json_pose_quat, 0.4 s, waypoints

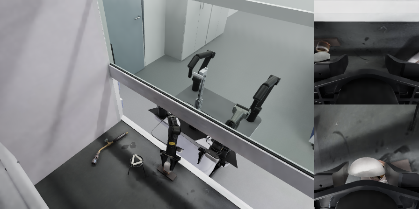R 427 132 90, 64 35 -68, -2 -88 -47, 66. L 307 312 153, 58 3 -81, -4 100 0, 83. Camera 889 480 1155, -53 -50 -69, -69 73 0
{"right": {"position": [0.427, 0.132, 0.090], "rotation": [0.227, -0.912, 0.091, -0.330], "gripper": 0.066}, "left": {"position": [0.307, 0.312, 0.153], "rotation": [0.307, -0.020, 0.952, 0.007], "gripper": 0.083}}

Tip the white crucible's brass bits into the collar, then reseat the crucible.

{"right": {"position": [0.427, 0.132, 0.093], "rotation": [0.230, -0.910, 0.094, -0.331], "gripper": 0.061}}
